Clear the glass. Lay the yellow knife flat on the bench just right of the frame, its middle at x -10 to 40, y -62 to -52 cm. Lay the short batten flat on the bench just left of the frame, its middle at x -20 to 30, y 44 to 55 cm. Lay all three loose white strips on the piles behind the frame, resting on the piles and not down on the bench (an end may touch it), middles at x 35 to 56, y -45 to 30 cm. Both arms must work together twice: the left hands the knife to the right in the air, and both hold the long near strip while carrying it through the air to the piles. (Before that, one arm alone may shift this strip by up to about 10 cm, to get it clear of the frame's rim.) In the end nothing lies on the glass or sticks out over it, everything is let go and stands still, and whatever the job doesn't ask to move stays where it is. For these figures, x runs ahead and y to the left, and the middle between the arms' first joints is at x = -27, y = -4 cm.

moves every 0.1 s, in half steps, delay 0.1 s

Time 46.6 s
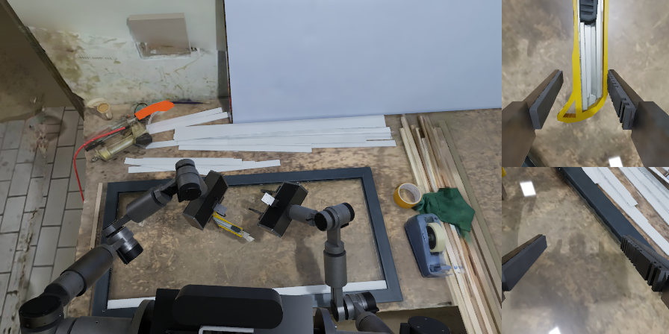C563 R502781361446572544552487584067e564772279 L475787348522597487454499411038e407745326

R463486388486490511500e504514462
R474490415490492508500e503510472
R486496453494494504500e501506484
R495498482e500502494
R498500496
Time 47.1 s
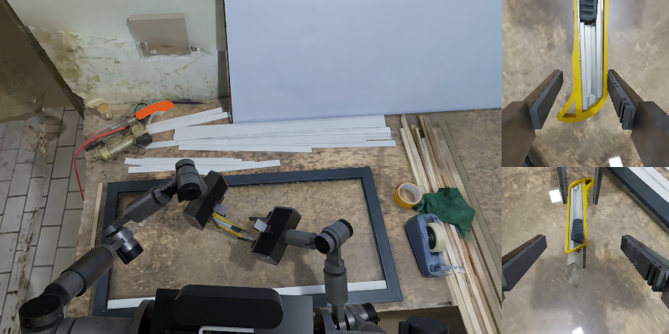C563 R494778340438571533546499589067e565775272 L475787348522597487454499411038e407745326

hold
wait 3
R482516505500502502500e495502488
R453546514500506502500e485504473
R449552512e483502475
R474526503e490500490
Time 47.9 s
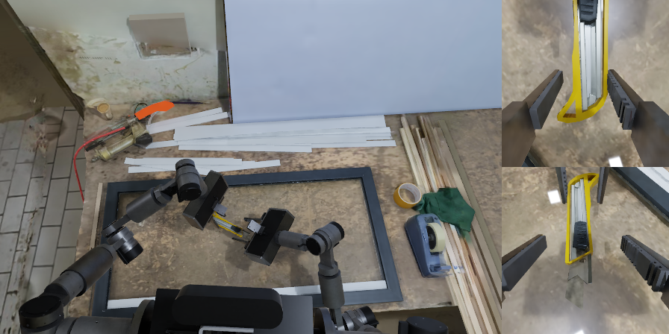C563 R489785341438571534548500588067e564775269 L475787348522597487454499411038e407745326

R494506500
hold
hold
hold
R500500500500500498460
R500500500500500498460
